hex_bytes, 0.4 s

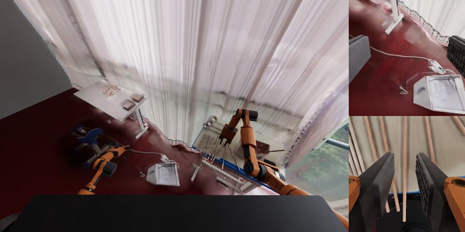R 364 792 494, 0 100 0, 78 0 -63, 21. L -398 812 499, -1 67 75, 100 0 2, 72. Base. Camera 883, 0 70 71, 100 1 0

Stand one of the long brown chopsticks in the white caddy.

803804874800800800B6A80080080080080080001A800800800
